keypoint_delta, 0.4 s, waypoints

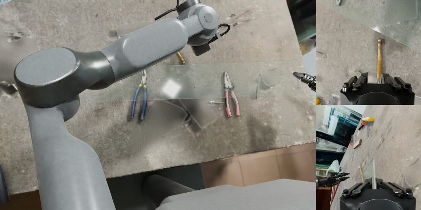R 614 725 288, -76 38 54, 46 89 3, 10. L 206 764 411, 13 93 34, -85 28 -45, 33. Camera 867, 16 96 21, 99 -16 0

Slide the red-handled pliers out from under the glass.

R500500500503505500497495500 L564464374529503490542493475
